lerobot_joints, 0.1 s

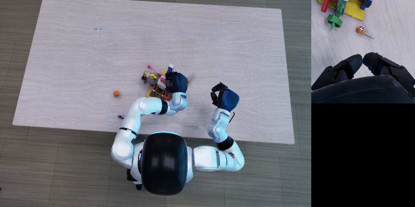R joints -5 -51 6 -48 -28 63 -6, 281 -229 189, 49 31 -81, 87 -25 43, 0, tips -14 87 123, -12 93 121, -51 51 54. L joints -93 1 -111 23 67 75 -67, 331 -22 162, 33 64 -70, 89 -46 0, 11, tips 0 73 125, 1 90 129, 43 43 56. Camera 31 27 996, 23 1 -97, 3 -100 0
{"right_j1.pos": -5.2, "right_j2.pos": -51.1, "right_j3.pos": 6.1, "right_j4.pos": -48.3, "right_j5.pos": -27.6, "right_j6.pos": 63.0, "right_j7.pos": -5.6, "right_grip.pos": 0, "right_thumb_x.pos": -13.7, "right_thumb_y.pos": 87.2, "right_thumb_z.pos": 123.0, "right_index_x.pos": -12.2, "right_index_y.pos": 93.2, "right_index_z.pos": 121.3, "right_middle_x.pos": -51.3, "right_middle_y.pos": 50.9, "right_middle_z.pos": 53.5, "left_j1.pos": -92.8, "left_j2.pos": 1.4, "left_j3.pos": -110.5, "left_j4.pos": 23.0, "left_j5.pos": 66.9, "left_j6.pos": 75.2, "left_j7.pos": -66.6, "left_grip.pos": 12, "left_thumb_x.pos": 0.4, "left_thumb_y.pos": 72.8, "left_thumb_z.pos": 124.6, "left_index_x.pos": 1.4, "left_index_y.pos": 90.4, "left_index_z.pos": 128.7, "left_middle_x.pos": 42.7, "left_middle_y.pos": 42.5, "left_middle_z.pos": 56.4}

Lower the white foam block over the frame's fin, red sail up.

{"right_j1.pos": -5.2, "right_j2.pos": -51.1, "right_j3.pos": 6.1, "right_j4.pos": -48.3, "right_j5.pos": -27.6, "right_j6.pos": 63.0, "right_j7.pos": -5.6, "right_grip.pos": 0, "right_thumb_x.pos": -13.6, "right_thumb_y.pos": 87.9, "right_thumb_z.pos": 122.5, "right_index_x.pos": -12.3, "right_index_y.pos": 93.8, "right_index_z.pos": 121.6, "right_middle_x.pos": -51.3, "right_middle_y.pos": 50.9, "right_middle_z.pos": 53.4, "left_j1.pos": -93.6, "left_j2.pos": 7.0, "left_j3.pos": -103.8, "left_j4.pos": 15.6, "left_j5.pos": 64.8, "left_j6.pos": 75.1, "left_j7.pos": -64.2, "left_grip.pos": 7, "left_thumb_x.pos": 0.6, "left_thumb_y.pos": 72.1, "left_thumb_z.pos": 124.8, "left_index_x.pos": 1.5, "left_index_y.pos": 90.8, "left_index_z.pos": 128.8, "left_middle_x.pos": 42.7, "left_middle_y.pos": 42.5, "left_middle_z.pos": 56.3}
